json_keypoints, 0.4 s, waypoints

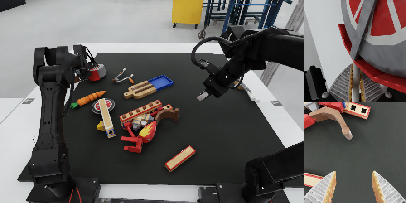R 270 -163 202, 30 37 -88, 79 -61 1, 39. L 637 466 57, 64 45 -62, -37 -53 -77, 6. Camera -195 -3 566, 75 4 -66, 4 -100 -1
{"right": {"points": [234.3, -207.9, 307.5, 246.6, -145.2, 201.8, 293.1, -181.4, 202.1]}, "left": {"points": [559.5, 411.3, 131.5, 631.9, 458.7, 47.4, 641.5, 472.4, 67.4]}}

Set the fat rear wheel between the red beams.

{"right": {"points": [234.1, -208.1, 307.4, 246.8, -145.7, 201.6, 292.4, -181.2, 201.9]}, "left": {"points": [545.1, 406.0, 181.4, 617.6, 454.1, 98.3, 625.2, 464.8, 113.4]}}
